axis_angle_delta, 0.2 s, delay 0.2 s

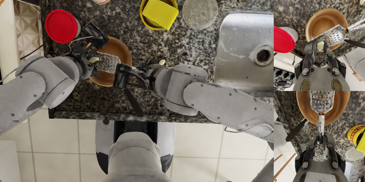R 376 3 128, 0 38 -92, 98 -17 -7, 20. L 410 165 129, 11 -20 -97, -63 -77 9, 17. Camera 472 24 767, -25 -1 -97, 4 -100 0

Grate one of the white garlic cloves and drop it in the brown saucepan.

right position: 0.0 0.0 0.0; rotation: 0.86 0.41 0.30 0.1; gripper: 0.0
left position: -0.5 -2.8 -0.2; rotation: 0.09 -0.01 -1.00 0.4; gripper: 0.1
